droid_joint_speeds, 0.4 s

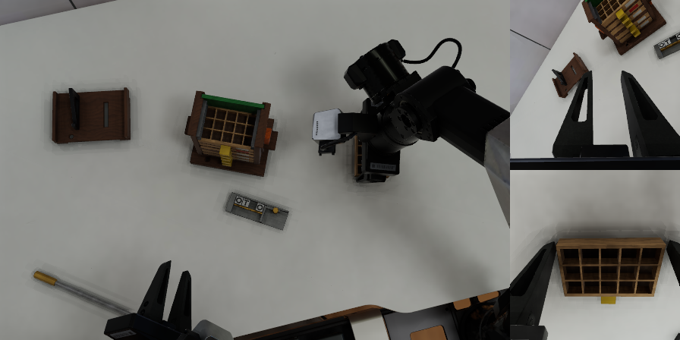R joints 20 115 -79 46 8 -53, 316 -188 16, 5 18 -98, 96 -29 -1, 90. L joints -79 72 -48 10 51 15, 186 106 207, 85 -34 -40, -53 -58 -63, 26. Camera 160 20 839, 19 -5 -98, -24 -97 0

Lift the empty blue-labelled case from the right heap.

[0.00, -0.01, -0.01, 0.01, -0.01, 0.01, 0.60, 0.00, 0.00, 0.00, 0.00, 0.00, 0.00, 0.74]
